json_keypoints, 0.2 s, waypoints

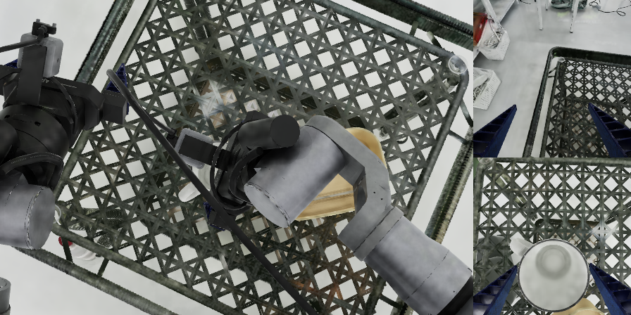R 334 24 64, 11 42 -90, 97 -26 0, 103. L 442 211 207, 81 -14 -57, -16 -99 2, 103. Camera 166 -16 1118, 18 2 -98, 9 -100 0
{"right": {"points": [320.9, -26.3, 172.0, 275.0, 40.2, 64.0, 393.9, 8.7, 64.2]}, "left": {"points": [344.9, 227.4, 275.2, 432.3, 149.8, 207.7, 451.8, 271.6, 205.8]}}

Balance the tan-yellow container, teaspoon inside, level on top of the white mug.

{"right": {"points": [319.0, -34.8, 189.6, 273.0, 31.7, 81.7, 391.9, 0.3, 81.8]}}
